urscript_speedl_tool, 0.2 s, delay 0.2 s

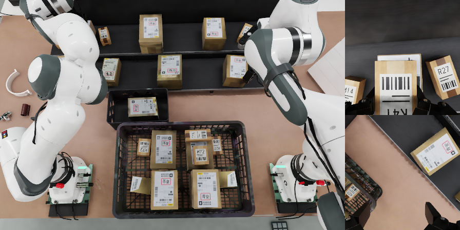R 308 708 429, 0 100 0, 68 0 74, 89. L -484 829 786, 0 99 17, 100 0 -5, 58. Camera 1040, -1 94 34, 100 1 0

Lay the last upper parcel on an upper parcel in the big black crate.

speedl(in_tool([0.000, 0.000, 0.000, 0.00, 0.00, 0.00]), a=5) # right
rq_move(0) # right
speedl(in_tool([-0.028, 0.027, -0.098, -0.03, 0.02, 0.07]), a=5) # left
rq_move(207) # left
